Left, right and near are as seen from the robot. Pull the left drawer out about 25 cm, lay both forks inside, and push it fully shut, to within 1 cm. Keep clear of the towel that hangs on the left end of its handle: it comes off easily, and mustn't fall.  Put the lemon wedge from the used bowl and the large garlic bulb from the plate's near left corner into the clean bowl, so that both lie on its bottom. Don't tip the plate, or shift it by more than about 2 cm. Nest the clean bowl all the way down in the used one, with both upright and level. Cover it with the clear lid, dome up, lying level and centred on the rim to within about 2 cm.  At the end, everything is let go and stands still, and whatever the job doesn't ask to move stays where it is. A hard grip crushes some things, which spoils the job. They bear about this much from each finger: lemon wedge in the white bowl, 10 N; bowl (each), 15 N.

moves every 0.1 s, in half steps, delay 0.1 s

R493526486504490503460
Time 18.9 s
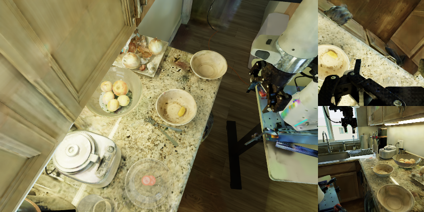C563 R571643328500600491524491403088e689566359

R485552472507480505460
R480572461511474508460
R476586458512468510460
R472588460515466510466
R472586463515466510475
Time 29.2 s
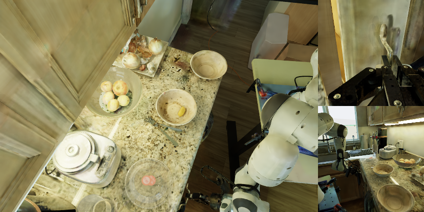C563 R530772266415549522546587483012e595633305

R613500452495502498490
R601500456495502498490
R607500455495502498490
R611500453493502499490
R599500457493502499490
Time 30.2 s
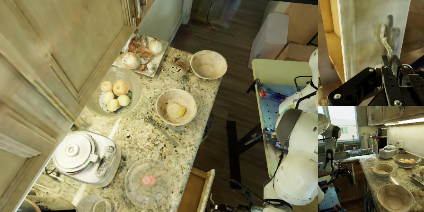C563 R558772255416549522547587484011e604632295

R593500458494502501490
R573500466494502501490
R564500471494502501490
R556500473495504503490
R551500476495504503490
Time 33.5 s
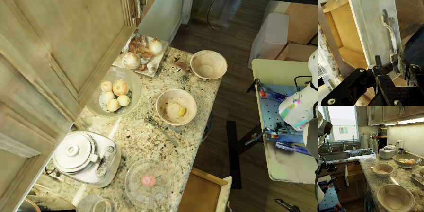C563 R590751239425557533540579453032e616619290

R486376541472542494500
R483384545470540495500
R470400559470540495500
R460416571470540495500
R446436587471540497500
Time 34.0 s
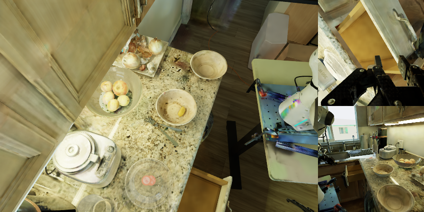C563 R588731241437566541525567430032e613604300

R438450598473538496500
R449464588478530498500
R450474590480526497500
R451480591481524499500
R447484598481526499500
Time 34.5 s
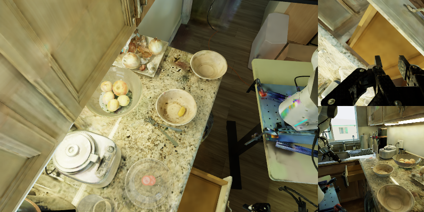C563 R577725252449575543508554416032e609593312

R443484602480526497500
R438486605480528497500
R436484606481528499500
R458484583487518500500
R461486581487518500500
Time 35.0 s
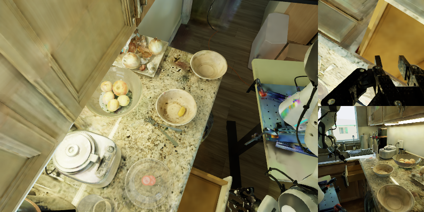C563 R565725266458581541494543410032e606587323

R460486584486520498500
R452486593483524498500
R460486579488518499500
R459486585488520499500
R460488584486522498500
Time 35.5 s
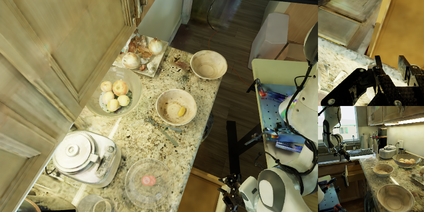C563 R556724276465585538482534408032e605584331

R455488591483526498500
R467488578487518498500
R464488582487518498500
R462488583486520498500
R455488591483524498500
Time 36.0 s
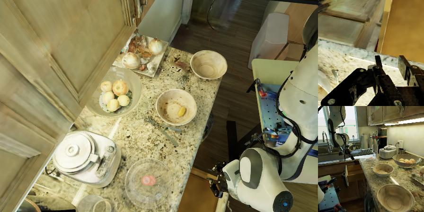C563 R546724286471589534468525409032e605582338

R468488578487518498500
R468488580487518498500
R468490580487518496500
R460490587484520495500
R471490574489514497500
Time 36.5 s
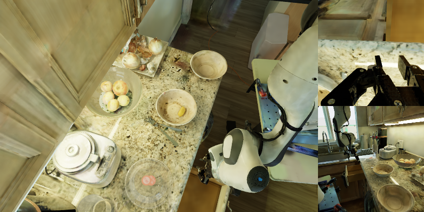C563 R537724297477593529454516413032e604581345

R466490577489514497500
R461490577487516496500
R451488582484520495500
R462488570487512498500
R458492571487514498500
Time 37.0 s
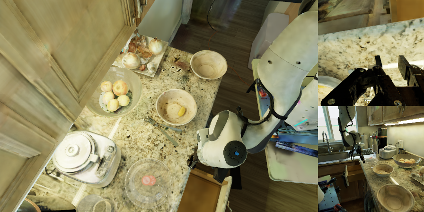C563 R528724308483596523441508419032e603581351

R458496571487516496500
R453496574484518495500
R460500562487512496500
R461508554489506497500
R466516543494502497500
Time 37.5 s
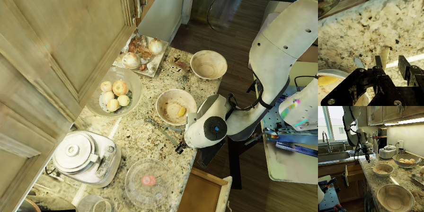C563 R519722319486598516431502427032e602581357

R467518536494500497500
R469518532495500496500
R475514529
R479512529
R484510529498496496500
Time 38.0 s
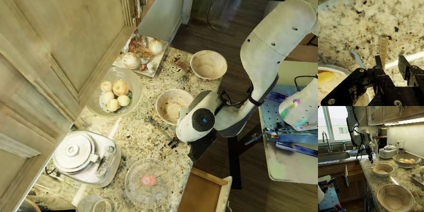C563 R513724323487598514429500430032e599584360

R485510528
R488508529498498496500
R488508529
R492508527
R497506524
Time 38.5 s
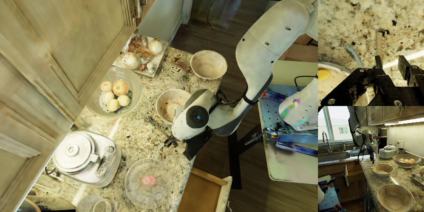C563 R509725325487598513428499431032e597586361

R500504522
R505504522
R505502522
R507502521
R506502520
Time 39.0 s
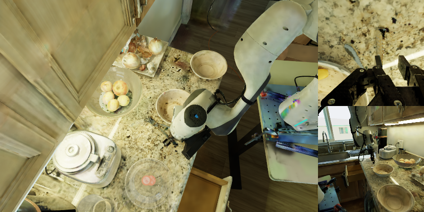C563 R509726326487598512428499431032e597587362

R507502514
R508502507
R508500503
R508500498
R505498497
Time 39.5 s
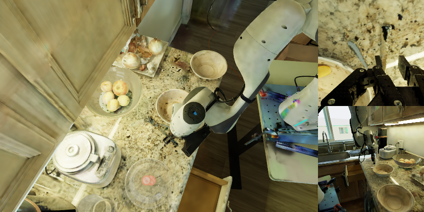C563 R509726328488599512429501430032e597587362

R504496498
R501496497
R499494498
R499494498
R499494498
R499494498
R501496497
hold
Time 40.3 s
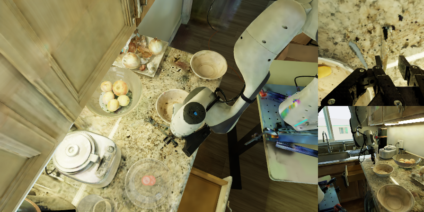C563 R509726328488599512429501430032e597587362

hold
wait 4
R496522505
R494540505
R492552506498500501500
R488550504
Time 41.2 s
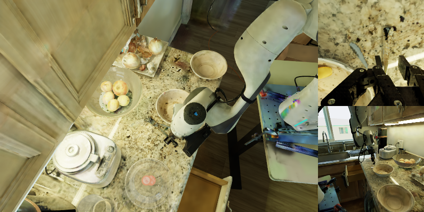C563 R510727328489599513429501429032e597587362

R486550503
R481546503
R479542502
R476540501
R475538500
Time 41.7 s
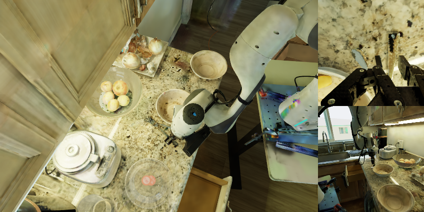C563 R511733329490599511429501430032e594590362

R475534500503498505500
R475530500503498505500
R475528500
R478526500
R478526500
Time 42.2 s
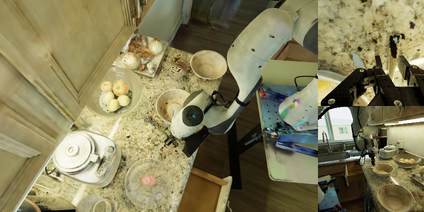C563 R511736329490599511430501429032e593592362

R478528500
R478526500
R478524500
R478520500
R478518500
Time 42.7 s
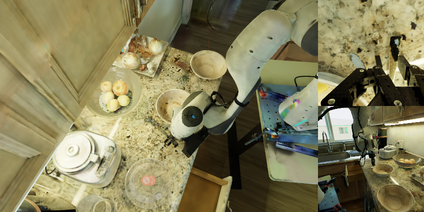C563 R510737329490599512430501429032e592593362

R481516499502500504467
R487514498501500502467
R493508499500500500471
R497502499500500500480
R504500503500500500484
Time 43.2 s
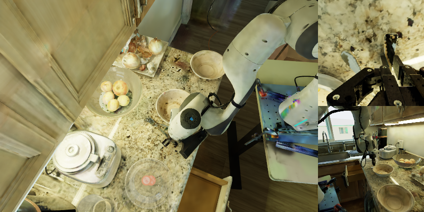C563 R507739329488599512430500429015e590595361

R505500502500500500484
R505500502500500500484
R505500502
R505500502
R505500502
R505500502
R505500502
R505500502
R505500502
R505500502
R505500502
R505500502
R505500502
R505500502
R509472500
R512442496
R517402489500498500490
R523366483499496498490
R543382462500482496490
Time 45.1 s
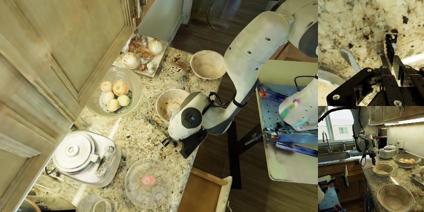C563 R507735328486598511430498429015e592593361

R562412450503468494490
R567450451503468494490
R572476444503464492490
R570484439503458492490
R554484444502462495490
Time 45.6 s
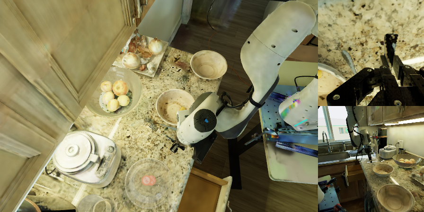C563 R514724318485598510442499419015e599584359

R552482439501460497490
R552480435502456499490
R545480445500460500490
R548480441503458501490
R549480438503454501490
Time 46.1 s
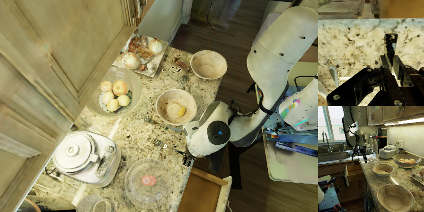C563 R524725305486599506462500408015e600583356

R542480446503460501490
R546480442503458501490
R546480437501456502490
R539480446501460502490
R542480442501458502490
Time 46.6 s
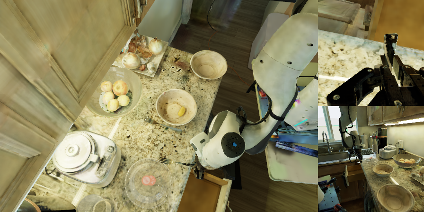C563 R533726293486599502484500401015e601583353

R544482438503454501490
R539482446503460501490
R543484439501458502490
R544486434501454502490
R537486442501460502490
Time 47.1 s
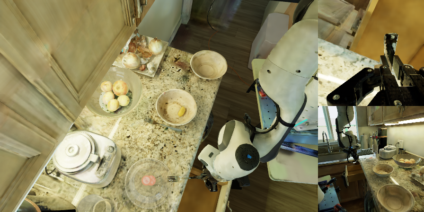C563 R542726281486599499508500400015e601582350

R541492436500458500490
R543496430500456500490
R536498438500460500490
R529524444500466500490
R520548451500470500490
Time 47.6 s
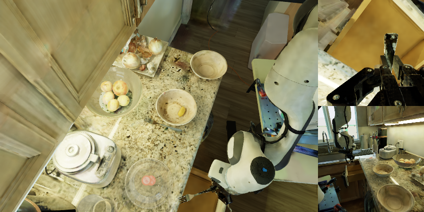C563 R551727270487599496530500405015e601584346

R514568454500472500490
R502556465497480499490
R492564472497488499490
R483570480498494501490
R478580484
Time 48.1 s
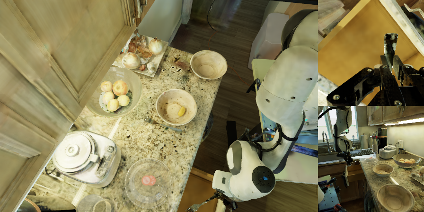C563 R556738266489599495543500410015e595591341

R479566482
R481570481
R480574479
R478582480
R479568482
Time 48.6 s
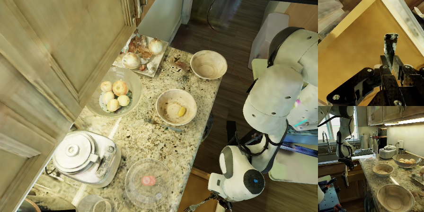C563 R556753266489599495544501410015e590601336

R473572483
R465570485
R461568486
R460562487
R461552486
